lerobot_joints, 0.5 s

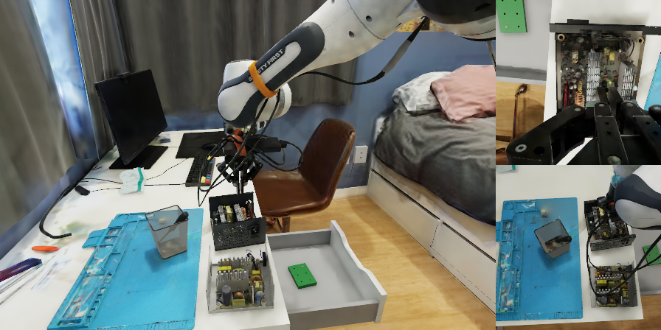R joints 1 31 16 -98 -9 129 33, 652 182 152, 1 4 -100, 21 98 4, 4. Camera -1 456 535, 83 -38 -40, -43 -90 -2
{"j1.pos": 0.9, "j2.pos": 31.1, "j3.pos": 16.2, "j4.pos": -97.8, "j5.pos": -9.0, "j6.pos": 129.4, "j7.pos": 33.1, "grip.pos": 5}

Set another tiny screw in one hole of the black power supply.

{"j1.pos": 5.7, "j2.pos": 39.5, "j3.pos": 14.8, "j4.pos": -85.6, "j5.pos": -11.7, "j6.pos": 124.4, "j7.pos": 38.3, "grip.pos": 1}
